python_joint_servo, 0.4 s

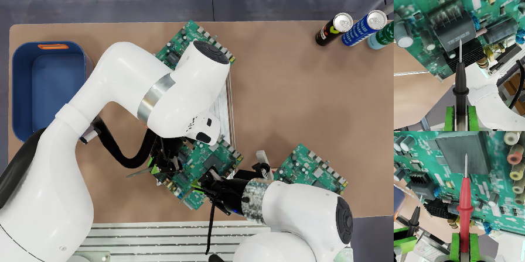R joints -4 -20 45 -145 76 138 42, 345 -7 150, 5 65 -76, -82 -40 -41, 11. L joints -21 35 -21 -75 4 62 23, 395 101 152, -61 38 -70, -77 -49 40, 11. Camera 455 0 846, 4 -1 -100, -1 -100 1
right.servo_j([-0.065, -0.357, 0.778, -2.531, 1.321, 2.405, 0.731])
right.gripper.move(0.011)
left.servo_j([-0.366, 0.614, -0.373, -1.307, 0.062, 1.087, 0.398])
left.gripper.move(0.011)

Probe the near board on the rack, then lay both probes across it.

right.servo_j([-0.069, -0.344, 0.786, -2.528, 1.323, 2.416, 0.724])
right.gripper.move(0.000)
left.servo_j([-0.365, 0.611, -0.373, -1.318, 0.058, 1.094, 0.396])
left.gripper.move(0.000)
